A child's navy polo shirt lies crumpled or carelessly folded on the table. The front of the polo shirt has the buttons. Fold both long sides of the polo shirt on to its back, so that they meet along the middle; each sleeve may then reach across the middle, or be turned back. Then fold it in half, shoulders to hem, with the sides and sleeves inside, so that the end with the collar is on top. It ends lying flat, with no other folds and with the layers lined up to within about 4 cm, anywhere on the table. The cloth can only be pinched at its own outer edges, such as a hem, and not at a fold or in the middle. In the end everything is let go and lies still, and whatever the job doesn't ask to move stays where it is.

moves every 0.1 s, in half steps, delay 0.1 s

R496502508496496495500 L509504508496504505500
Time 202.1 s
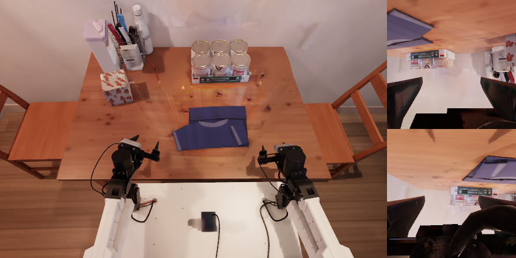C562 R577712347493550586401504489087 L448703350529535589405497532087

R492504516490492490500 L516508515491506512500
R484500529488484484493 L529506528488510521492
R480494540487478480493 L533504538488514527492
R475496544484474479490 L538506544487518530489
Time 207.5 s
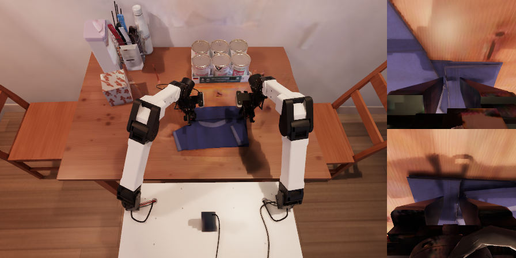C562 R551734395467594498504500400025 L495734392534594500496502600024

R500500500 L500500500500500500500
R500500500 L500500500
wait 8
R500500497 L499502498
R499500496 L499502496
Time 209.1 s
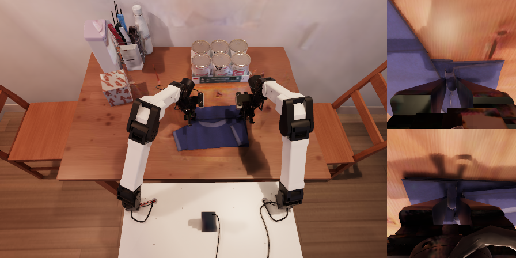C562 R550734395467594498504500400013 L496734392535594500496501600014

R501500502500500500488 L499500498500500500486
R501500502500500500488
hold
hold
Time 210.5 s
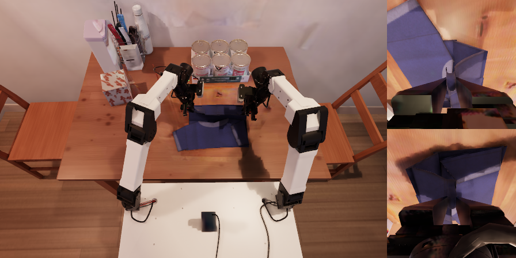C562 R548709384467594501490497401012 L493710390533594493510503599013

R480402473522528489490 L488396514529526488490
R483416480524526489490 L491404522533526488490
R484422489529526488490 L494412525536524488490
R485422494533526490490 L493416528538522487490
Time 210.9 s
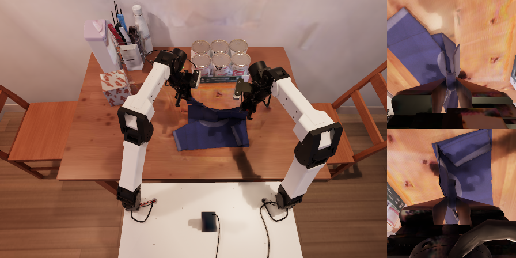C562 R544691379474595518476512404012 L490692393538592504524486596013

R484422499534524489490 L494414529539522486490
R484422502537524490490 L496414531541522484490
R485422504539522488490 L497414530541520484490
R485420504540520487490 L498414531541520482490
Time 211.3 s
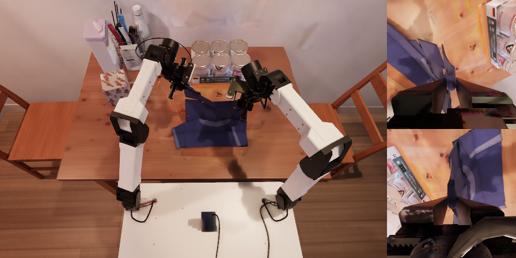C562 R540678377484590540466533412012 L488679398546587519534463586013

R488420507541520484490 L500416530540518480490
R490422510542518483490 L499418528539516478490
R494426509544518482490 L501420524536516478490
R494428509543516480490 L502422523536516478490
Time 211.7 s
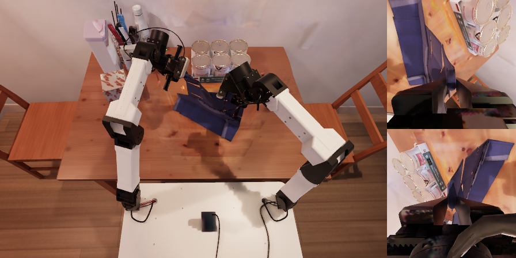C562 R535664377499578563465558427012 L487665405558574534537439570013

R494424512544516482490 L502424523535514476490
R495424514544516482490 L502420523536514475490
R500422517542514483490 L504418525538512477490
R503420520542512483490 L506416525539510476490
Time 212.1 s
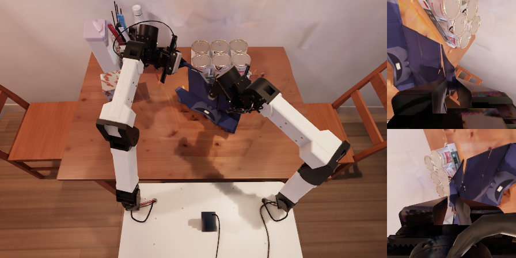C562 R533652379512561579470578445012 L487654410569558542532422554013

R509414526538510484490 L512412529539508476490
R512412529534508485490 L514408532541506474490
R521412534529506488490 L518408534538504474490
R528414537524506489490 L522406536537504472490
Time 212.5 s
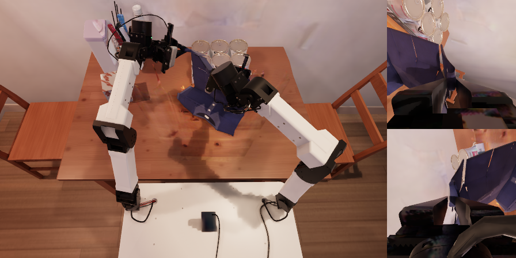C562 R533639384519544588477589461012 L489641416578537551522408534013

R529414538523506490490 L522408536537502472490
R529416538522504489490 L523410538537502472490
R528416537522504489490 L522408536537500472490
R528416537520504490490 L522410533535500474490
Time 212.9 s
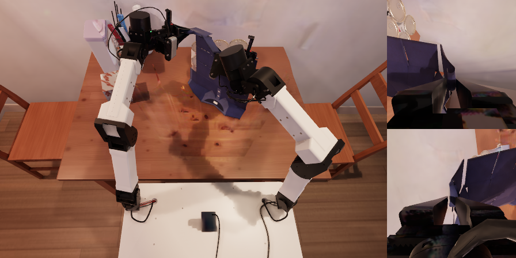C562 R537627390522534592482594469012 L492629423582517555510402516013

R505446504514504495490 L500438500516498488490
R484478469504504499490 L476468468498498501490
R469512448498504504490 L463500448480498513490
R474530445496506508490 L457520442474500519490
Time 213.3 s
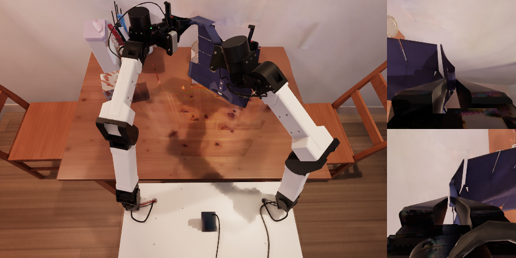C562 R536620390522529593486595473012 L492622423582510556505401511012

R487524462499506508490 L473524458479500516490
R505532484502506509490 L490538480484500512490
R517540500505508506490 L500544497487500510490
R515540506506506508490 L502546503490500510490
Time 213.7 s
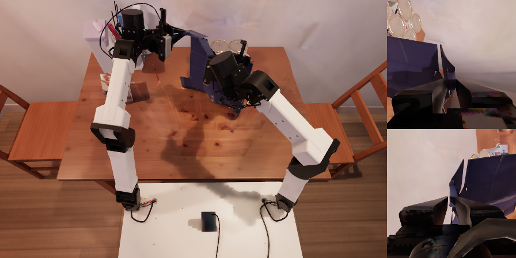C562 R532629384522534591486594468012 L487629417580526554514404525012

R509522506507504510490 L502534503493500508490
R514504512507504510490 L508518511
R519494518508504507490 L513504518504498499490
R520494520506504505490 L514498519506498498490
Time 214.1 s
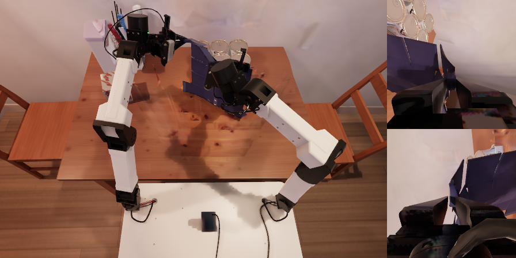C562 R534636387523535591484594469012 L489638419579533552519407530012

R518492517506502505490 L512492519506500495490
R512492513506502505490 L509492516505500496490
R511490512506502505490 L510490513505500496490
R513492510505502504490 L510488510505500496490
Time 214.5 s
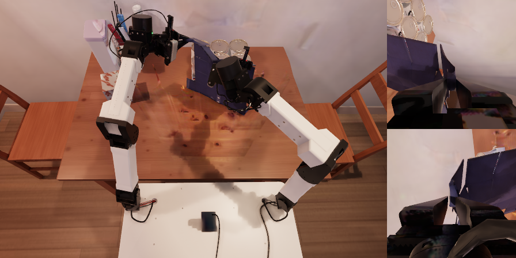C562 R536637390523534591483594469012 L491639422579532552519406529012

R513492510505502504490 L510488513505498496490
R512490509505502504490 L506490511505498496490
R508486504506502505490 L503488508505498496490
R507486500506502505490 L501486502
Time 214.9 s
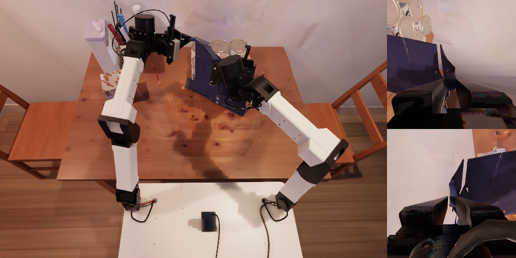C562 R538638392523535591484594469012 L492640424579531553518406528012

R506486498506502505490 L500486500
R506486498505502504490 L500486500
R504486499505504504490 L500484500
R506486498505504504490 L500486500
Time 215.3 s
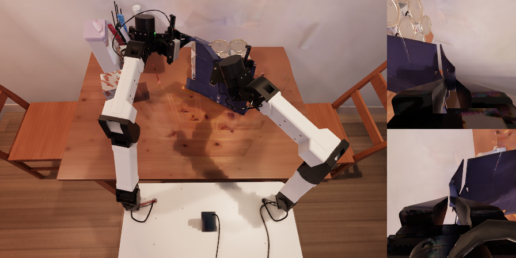C562 R538638392523534591483594469012 L492640424579530553517405528012

R506488498505504504490 L500490500
R504492499 L499494498
R503496500
hold
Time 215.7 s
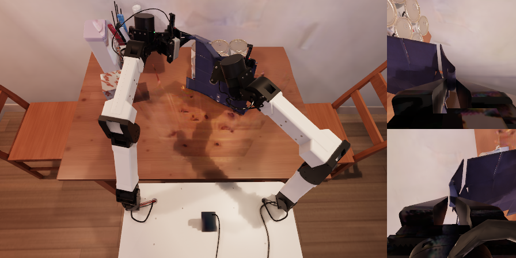C562 R538636392523533592481594471012 L492638424579529554516405526012

hold
hold
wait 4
R487510482498500501490 L488510481495500504490
R475520464495500504490 L475518464490500507490
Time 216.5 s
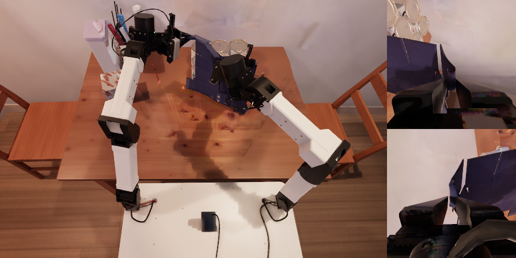C562 R538636391524532592481594472012 L492639423579529553517405527012

R463530448492498503490 L467526450490502510490
R465536444491500504490 L461534444488502511490
R478526461492500503490 L474528462492502506490
R482530463492502503490 L477530462492502506490
